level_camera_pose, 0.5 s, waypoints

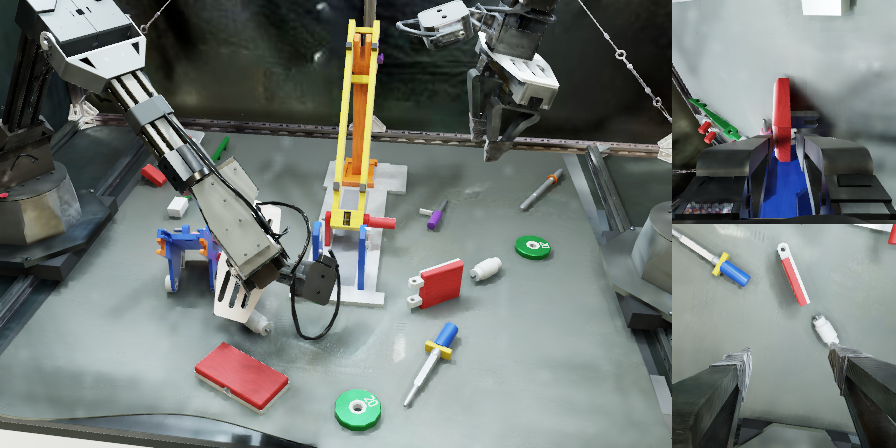R 170 338 663, -26 97 -1, -9 -1 100, 42. L -140 547 717, -22 62 75, -28 70 -66, 15. Camera 587, 0 56 83, 100 0 0
R543584416474597499491499600042 L465637429478562575472570434015

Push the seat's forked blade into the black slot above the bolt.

R542584416474597499491499600043 L466632429478562575472570434000
